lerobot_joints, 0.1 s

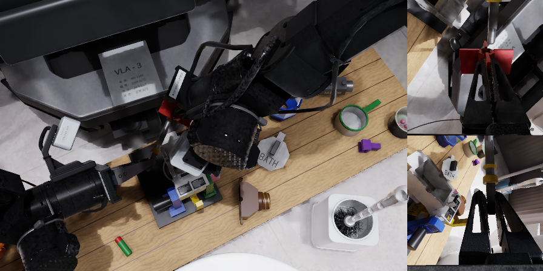R joints 27 114 -44 -40 54 -134, 243 -22 350, -15 95 -26, 43 30 85, 8. L joints -49 99 -58 14 1 0, 197 53 381, -30 -40 -87, -54 -68 50, 3. Camera 427 4 912, -33 12 -94, 34 94 0
{"right_j1.pos": 27.2, "right_j2.pos": 114.2, "right_j3.pos": -43.6, "right_j4.pos": -40.3, "right_j5.pos": 53.5, "right_j6.pos": -134.4, "right_grip.pos": 8, "left_j1.pos": -48.9, "left_j2.pos": 99.2, "left_j3.pos": -57.8, "left_j4.pos": 13.9, "left_j5.pos": 0.8, "left_j6.pos": -0.5, "left_grip.pos": 3}

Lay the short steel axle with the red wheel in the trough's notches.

{"right_j1.pos": 27.2, "right_j2.pos": 114.2, "right_j3.pos": -43.6, "right_j4.pos": -40.3, "right_j5.pos": 53.5, "right_j6.pos": -134.4, "right_grip.pos": 0, "left_j1.pos": -50.2, "left_j2.pos": 99.9, "left_j3.pos": -57.2, "left_j4.pos": 12.3, "left_j5.pos": 1.9, "left_j6.pos": -1.8, "left_grip.pos": 0}
